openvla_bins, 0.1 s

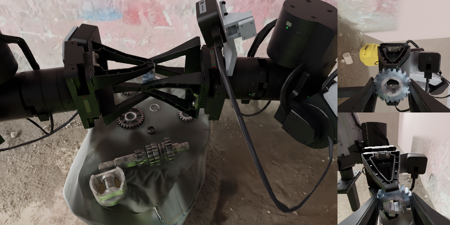R -20 -49 336, -100 -3 0, 2 -78 62, 44. L -34 -45 335, 97 -16 18, 5 -62 -79, 44. Camera 408, 2 -66 -75

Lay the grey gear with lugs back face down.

128 128 128 128 128 128 13 128 128 128 128 128 128 0
